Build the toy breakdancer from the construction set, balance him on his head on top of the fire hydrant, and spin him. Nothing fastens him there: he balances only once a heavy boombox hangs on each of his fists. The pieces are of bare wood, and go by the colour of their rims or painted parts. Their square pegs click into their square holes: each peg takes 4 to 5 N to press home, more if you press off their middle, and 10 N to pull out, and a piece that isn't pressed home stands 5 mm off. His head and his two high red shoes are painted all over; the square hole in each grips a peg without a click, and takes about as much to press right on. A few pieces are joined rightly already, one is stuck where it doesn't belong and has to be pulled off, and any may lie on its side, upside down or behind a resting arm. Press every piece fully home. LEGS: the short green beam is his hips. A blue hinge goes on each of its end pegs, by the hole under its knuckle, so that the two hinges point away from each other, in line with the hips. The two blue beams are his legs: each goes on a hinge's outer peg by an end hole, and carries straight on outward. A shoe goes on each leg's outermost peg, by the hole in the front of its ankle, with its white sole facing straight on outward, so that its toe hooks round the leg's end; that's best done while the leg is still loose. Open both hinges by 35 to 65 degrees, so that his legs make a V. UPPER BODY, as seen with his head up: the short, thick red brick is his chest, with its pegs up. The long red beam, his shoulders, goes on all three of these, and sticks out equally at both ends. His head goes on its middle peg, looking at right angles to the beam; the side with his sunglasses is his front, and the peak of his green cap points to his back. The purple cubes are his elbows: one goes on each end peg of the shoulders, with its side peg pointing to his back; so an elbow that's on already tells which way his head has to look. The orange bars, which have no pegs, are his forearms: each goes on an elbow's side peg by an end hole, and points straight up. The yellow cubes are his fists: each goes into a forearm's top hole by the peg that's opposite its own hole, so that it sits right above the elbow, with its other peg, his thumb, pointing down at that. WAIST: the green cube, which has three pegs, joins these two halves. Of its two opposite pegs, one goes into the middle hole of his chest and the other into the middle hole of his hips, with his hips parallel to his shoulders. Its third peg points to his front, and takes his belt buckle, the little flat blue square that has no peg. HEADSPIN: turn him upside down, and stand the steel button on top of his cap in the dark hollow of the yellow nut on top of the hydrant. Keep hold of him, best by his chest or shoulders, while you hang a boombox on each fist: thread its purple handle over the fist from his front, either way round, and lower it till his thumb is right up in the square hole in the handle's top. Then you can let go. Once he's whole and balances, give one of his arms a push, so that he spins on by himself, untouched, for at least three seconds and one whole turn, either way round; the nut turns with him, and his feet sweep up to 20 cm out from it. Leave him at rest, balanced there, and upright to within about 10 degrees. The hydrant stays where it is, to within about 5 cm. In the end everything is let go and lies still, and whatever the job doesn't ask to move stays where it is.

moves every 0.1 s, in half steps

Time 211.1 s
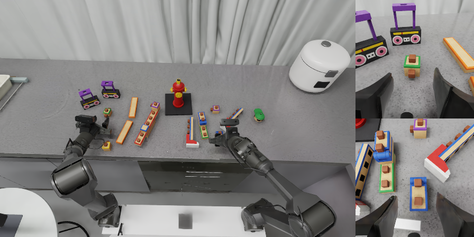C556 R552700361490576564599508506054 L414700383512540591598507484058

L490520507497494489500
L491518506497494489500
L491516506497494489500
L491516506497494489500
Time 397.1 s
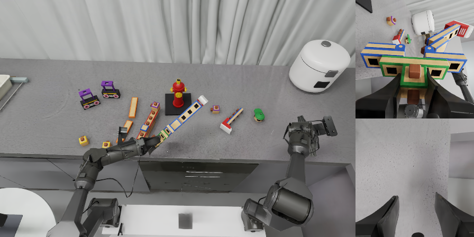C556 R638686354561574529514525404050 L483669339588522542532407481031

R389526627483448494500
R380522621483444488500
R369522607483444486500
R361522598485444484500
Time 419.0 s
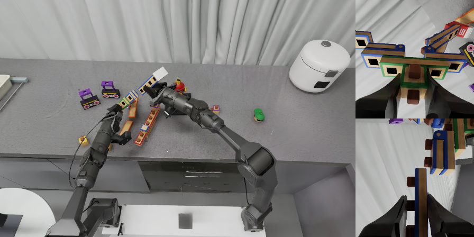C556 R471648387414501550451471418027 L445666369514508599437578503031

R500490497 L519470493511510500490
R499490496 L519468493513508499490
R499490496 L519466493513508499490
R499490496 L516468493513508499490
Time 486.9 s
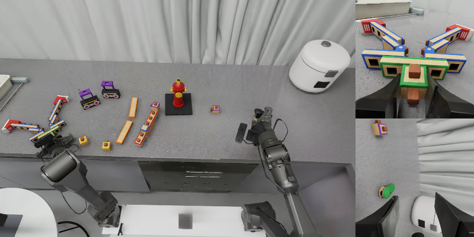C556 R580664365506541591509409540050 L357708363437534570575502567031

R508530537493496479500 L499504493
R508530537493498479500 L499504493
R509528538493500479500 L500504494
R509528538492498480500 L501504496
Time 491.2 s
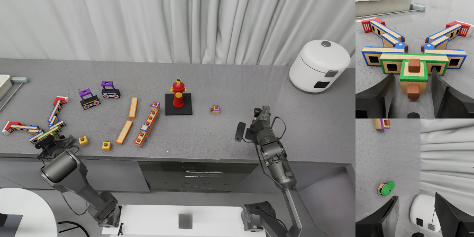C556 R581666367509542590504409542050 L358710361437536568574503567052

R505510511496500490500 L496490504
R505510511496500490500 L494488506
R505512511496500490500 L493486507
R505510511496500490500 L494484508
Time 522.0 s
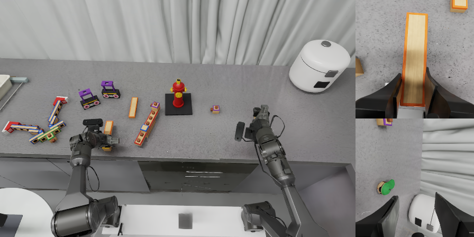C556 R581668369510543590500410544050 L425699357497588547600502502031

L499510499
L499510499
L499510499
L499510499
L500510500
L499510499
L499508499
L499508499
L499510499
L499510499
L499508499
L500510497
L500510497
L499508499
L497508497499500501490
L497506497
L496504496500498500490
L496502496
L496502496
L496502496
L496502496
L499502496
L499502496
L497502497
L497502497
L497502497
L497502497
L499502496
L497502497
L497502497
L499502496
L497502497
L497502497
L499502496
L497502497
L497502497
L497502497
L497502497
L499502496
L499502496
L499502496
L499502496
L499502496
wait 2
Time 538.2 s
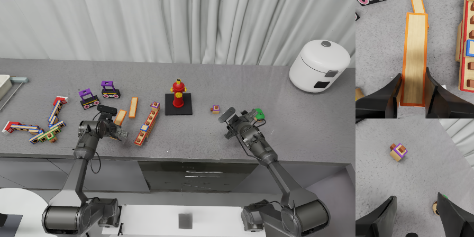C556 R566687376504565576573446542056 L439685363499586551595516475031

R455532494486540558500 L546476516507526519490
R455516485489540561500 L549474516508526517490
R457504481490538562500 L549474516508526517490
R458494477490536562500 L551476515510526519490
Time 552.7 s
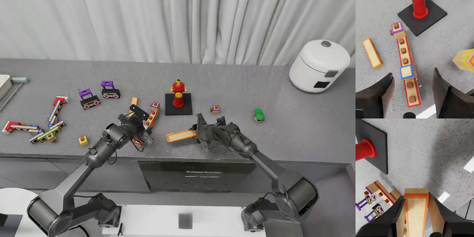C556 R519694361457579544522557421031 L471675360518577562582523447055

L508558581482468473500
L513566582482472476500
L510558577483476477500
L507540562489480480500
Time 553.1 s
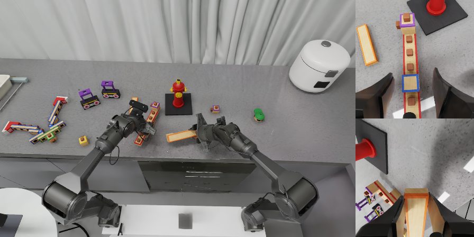C556 R519694361457579544522557421031 L469686371516581556591510459055

L508528551493484481500
L508516540497488486500
L509510533499490487500
L511504526500492489500
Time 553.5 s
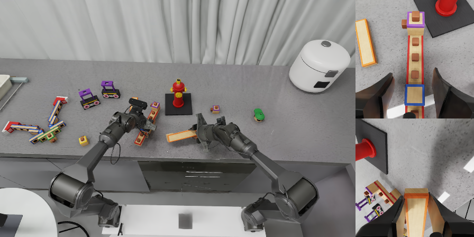C556 R519694361457579544522557421031 L468690376516582554593506464055

L511500520500494489500
L512496516502494490500
L512494513502496490500
L512494513503498492500
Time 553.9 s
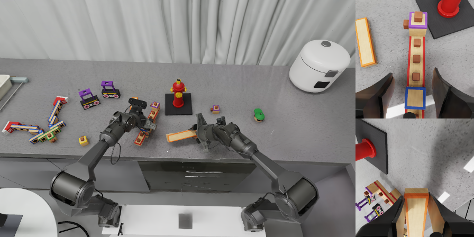C556 R519694361457579544522557421031 L468691377516582554594504466055

L511494512502498493500
L513494510502498493500
L513494510502498493500
L513494510502498493500
L513494510502498493500
L513494510502498493500
L513494510502498493500
L513494510502498493500
L513494510502498493500
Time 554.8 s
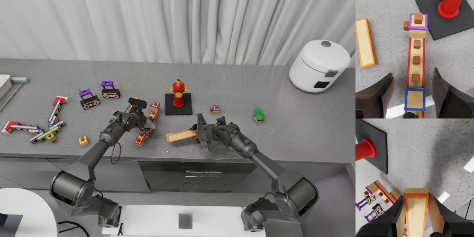C556 R519694361457579544522557421031 L468691378517582555594503466055

L510496507
L507496504
L503498503
hold
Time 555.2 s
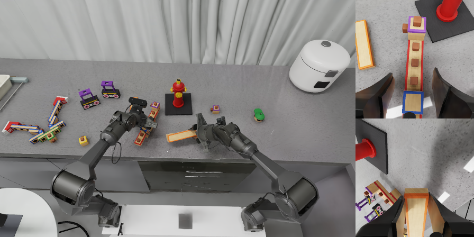C556 R519694361457579544522557421031 L469691378518581555594502467055

hold
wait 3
L504514510496500501500
L508528520493500504500
L509540524489500505500
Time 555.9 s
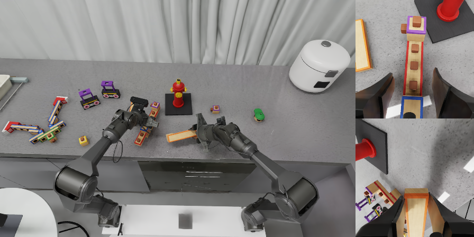C556 R519694361457579544522557421031 L470693381517583553594501467055

L509542524489500505500
L504530516493500504500
L503524511494500503500
L503518509494500503500
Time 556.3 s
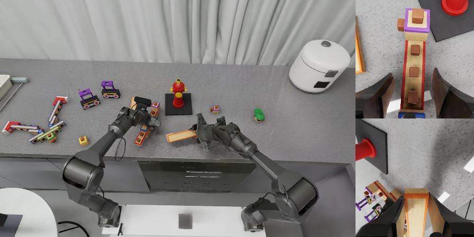C556 R519694361457579544522557421031 L471699384516586549594501467055

L503516511
L501510504
L500508503497500503500
L500508503
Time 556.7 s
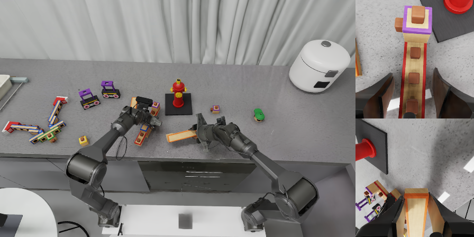C556 R519694361457579544522557421031 L472702386515587547594501467055

L500508503
L500510503497500503500
L500508503
L499504501
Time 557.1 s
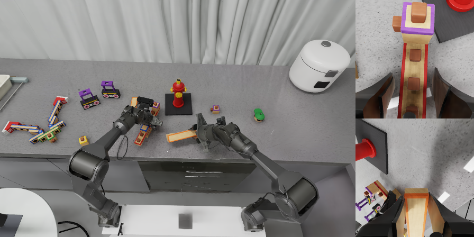C556 R519694361457579544522557421031 L472705387515588546595501467055

hold
L497494497
L497494497
L497494497
L497494497
L497494497
L497494497
L499496496
L499496496
L499496496
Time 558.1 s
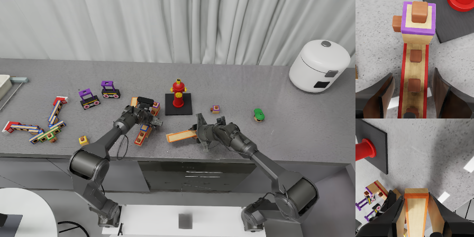C556 R519694361457579544522557421031 L472705387514588546595502468055

L499496496
L499496496
L499496496
L499496496
L499496496
L500498497
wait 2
L500498497
L500496497
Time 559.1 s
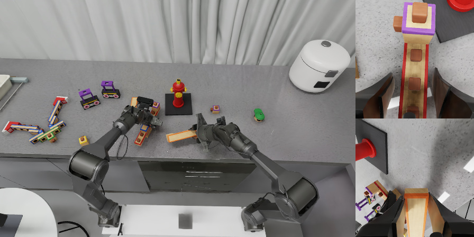C556 R519694361457579544522557421031 L472704387514588546595502468055

L500496497
L500494497
L500496500
hold
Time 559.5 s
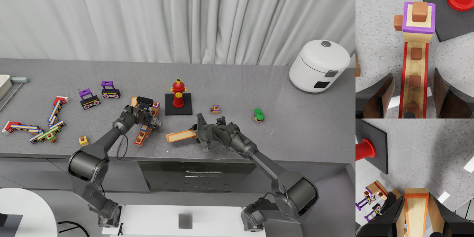C556 R519694361457579544522557421031 L472704386514588546595502468055

hold
hold
L501498501500500500460
L500498500500500500460
L500498500500500500460
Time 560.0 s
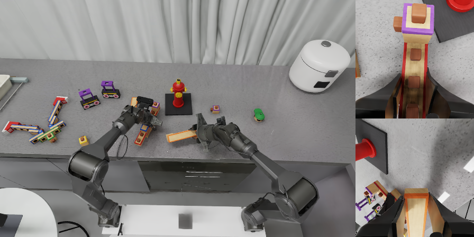C556 R519694361457579544522557421031 L472704386514588546595502468031

L500500500500500500470
L500500500500500500470
L500500500500500500470
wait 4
R501496499503498500490 L500464503503502500490
R504492496 L500428506504504501490
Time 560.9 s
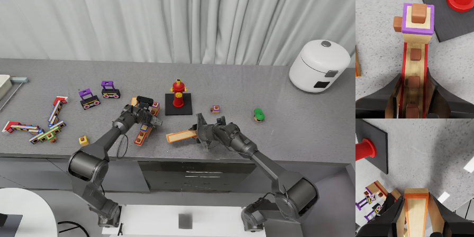C556 R519693361457578545522557421031 L472702386514588545595502468031

R506488492506494497490 L499404531524514510490
R509488489506494497490 L499396554542526518490
R509490486506492494490 L500400564555532525490
R510492485506492494490 L504400568560536528490
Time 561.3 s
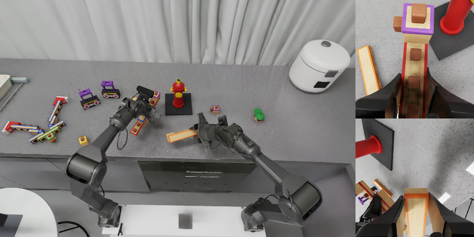C556 R520690360455576547525561425031 L472688393512580559589517458031

R512494483504492493490 L512390567562536529490
R512496483506492492490 L516382563563536531490
R512496483506492492490 L522380554564536532490
R512496483506490492490 L525380549566536534490
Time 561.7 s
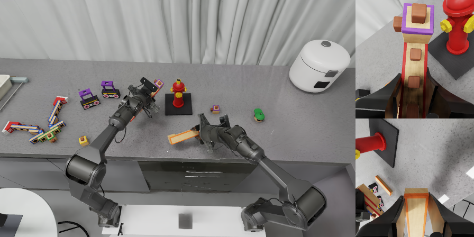C556 R521687358455575549530564429031 L473676401513563576575544450031

R513496485504492493490 L532392544563538537490
R513498485504492493490 L536400540562540538490
R512498483504492493490 L545410532560540539490
R512498483506492492490 L549418528560540539490
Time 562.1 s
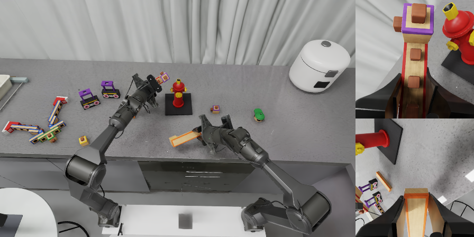C556 R523684356454573550534567434031 L477666405518544588551572453031

R512498486504492490490 L556430521557540539490
R512498486504492490490 L561440514554542539490
R512498486504492490490 L566450505553542541490
R512498486506492492490 L571452498553544541490
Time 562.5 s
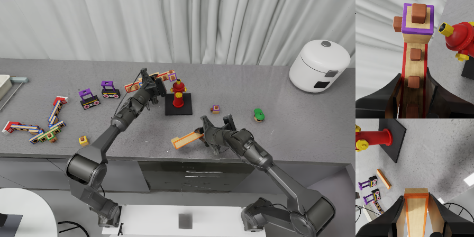C556 R524682354454573551539568438031 L484660407529527592523591466031

R512500486506492492490 L575454491552544539490
R512500486506492492490 L578456483552544536490
R513500488506492492490 L581460475550546535490
R512502489506492492490 L583466468549546533490
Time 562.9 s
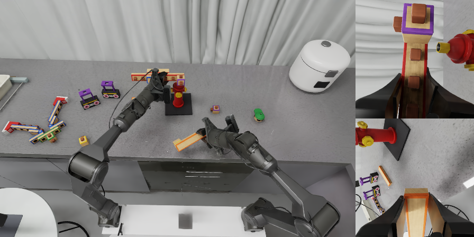C556 R526679351453571553543571444031 L493657406545513588495599488031

R512502489504492490490 L581472460549546533490
R510502487504494490490 L580478453548546532490
R510502487504494490490 L582494446546548531490
R512502489506494492490 L582508441543548530490
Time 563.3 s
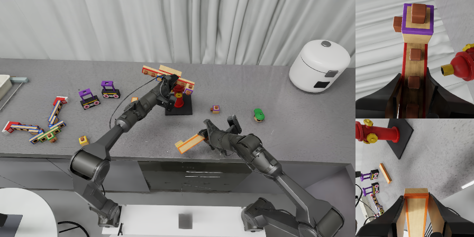C556 R528677349453570555547572449031 L504658400564505576473595517031

R513504490504494490490 L582534429538552528490
R511506492504492490490 L581552422533554526490
R507514499502494490490 L575568411529558522490
R503522509499496487490 L570574402528560517490
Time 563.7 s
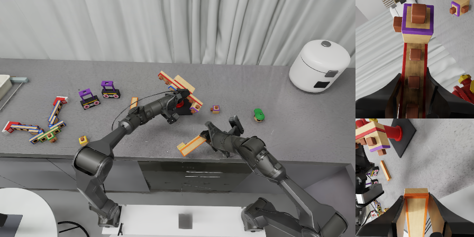C556 R529676347453569555551572454031 L514670388584508554465583543031

R500528514495500489490 L555564405521554510490
R498532518493502490490 L544550413515548505490
R495532521492502491490 L531532428510536499490
R494528520492502494490 L522520440507530496490
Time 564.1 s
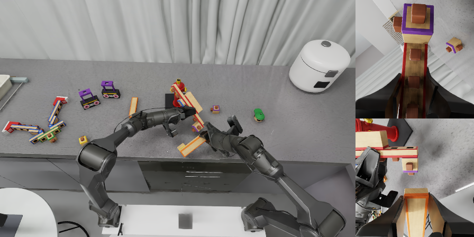C556 R529679348455571554554570452031 L519681375595512530471575560031

R495522518493502496490 L515510455503520492490
R497516517496502496490 L512502466500514489490
R498514516496502496490 L509496480497508489490
R497512514 L507492487496506487490
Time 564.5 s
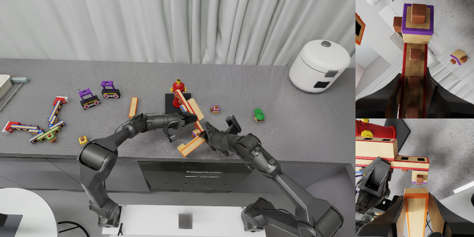C556 R529680349456573553555568452031 L520684370597513521476572565031

R498510513 L506488494495502489490
R500510511 L504486499493500487490
R500512511 L504484501493498487490
R500512511 L504482501493498487490
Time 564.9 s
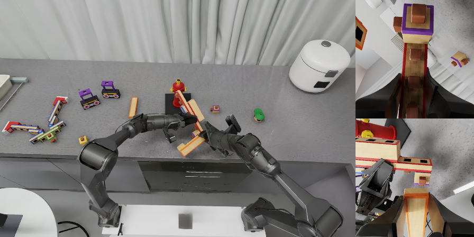C556 R529680349456573553555568452031 L521685369597514520477571566031

R500512511 L504482501492498486490
R500512511 L504482501492498486490
R500512511 L504482501492498486490
R500512511 L503482503492498486490
R500510508 L503482503492496486490
R500504503 L504484504493496487490
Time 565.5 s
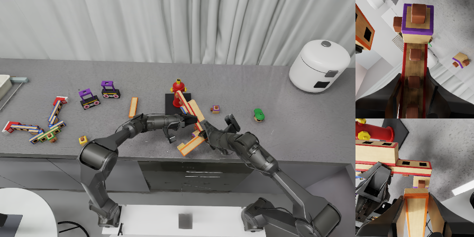C556 R529681350458574552555567450031 L521685368597513519478572566031

L503486506495496489490
L503484506495496489490
L503484506495496489490
L503486506495496489490
L503484506495496489490
L503484506495496489490
L503484506495496489490
L501484504495496489490
L501484504495496489490
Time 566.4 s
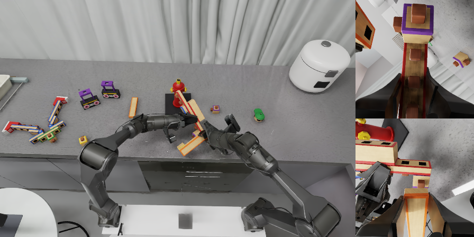C556 R528681350458574552555567450031 L521684369597512520478573565031

L501488504494498491490
L503488503496498493490
L503488503496498493490
L503488503496498493490
L501488504496498493490
L501488504496498493490
L500490503496498493490
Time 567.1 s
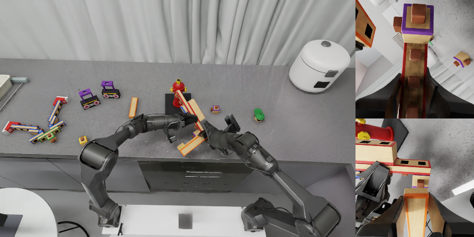C556 R529681350458574552555567450031 L521684369597511520479573565031

L500490503496498493490
L500490503497498494490
L501492501497498494490
L501492501497498494490
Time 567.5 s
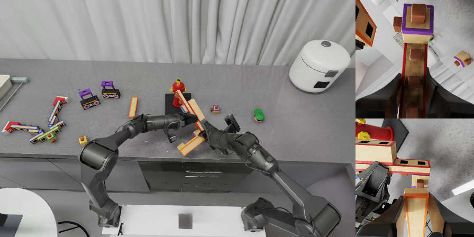C556 R529681350458574552555567450031 L521684369597510520479573565031

R496510504499502501490 L500492503497498494490
R494518508497504503490 L500494503
R493524510496504504490 L500494503
R493520507 L500494503
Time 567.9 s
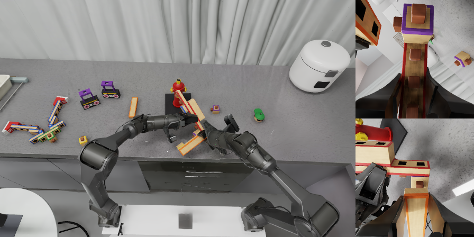C556 R528683351458574552554566449031 L521684369597510520479574564031

R494520506497504503490 L501494501
R494518506497504503490 L501494501
R494520506496504504490 L500494500
R493520504
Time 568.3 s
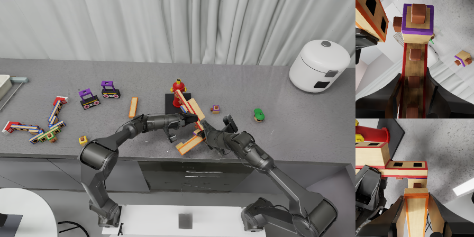C556 R527685352459575552553566446031 L521683369597509520479574564031

R493522504497504503490
R494516503
R496510501 L500496500
R497506500
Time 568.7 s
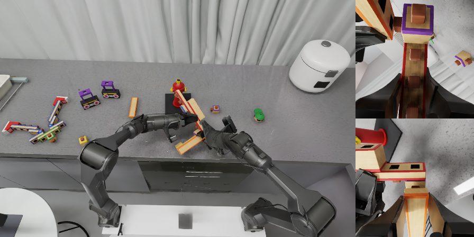C556 R527687353459575551551566444031 L521683369597509521480575564031

R497506500
R499506499
R499506499
R499506499
R499504499
R499504499
R499506499
R499504499
R499504499
R499504499
R499506499
R499504499
R499504499
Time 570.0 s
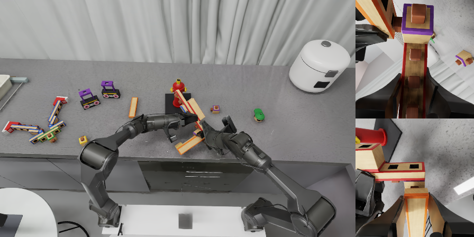C556 R527687353459575551551566444031 L521683369597508521480575563031

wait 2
R500502500500498497490
R500500500499498496490
R499498501496498493490
R500494503494498491490
R501494501496498493490
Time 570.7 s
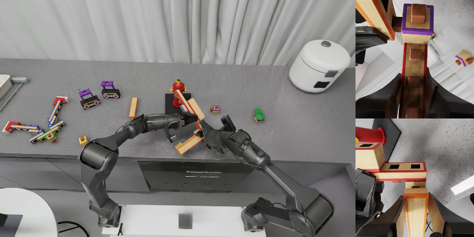C556 R527687354461577550553563444031 L521683369597508521480575564031

R501496499
hold
hold
hold
